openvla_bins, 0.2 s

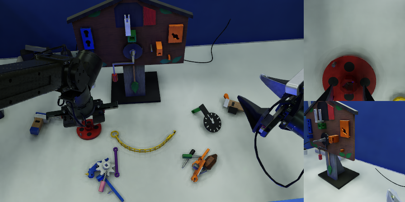R 226 -26 609, -69 -58 42, 72 -51 48, 89. L -173 60 739, -5 47 88, 98 -14 13, 31. Camera 618, 0 -68 -73

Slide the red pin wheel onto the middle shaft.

128 128 128 128 128 128 255 128 130 131 128 128 128 86
